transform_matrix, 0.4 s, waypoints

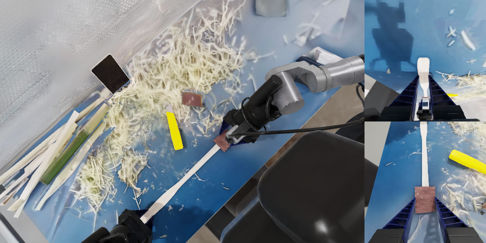R 212 -84 15, 1 63 -78, 100 1 1, 51. L 211 281 12, 0 -38 -93, 100 -1 0, 26. Camera 231 95 979, 13 -11 -98, -69 -72 -1
right matrix: -0.013 1.000 0.008 0.212 0.778 0.005 0.628 -0.084 0.628 0.014 -0.778 0.015; gripper: 0.051
left matrix: 0.005 1.000 -0.004 0.211 0.926 -0.006 -0.378 0.281 -0.378 -0.002 -0.926 0.012; gripper: 0.026

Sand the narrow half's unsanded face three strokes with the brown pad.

right matrix: 0.007 1.000 0.009 0.212 0.789 -0.011 0.614 -0.070 0.614 0.003 -0.789 0.026; gripper: 0.010
left matrix: 0.008 1.000 0.006 0.211 0.926 -0.005 -0.378 0.282 -0.378 0.008 -0.926 0.012; gripper: 0.000
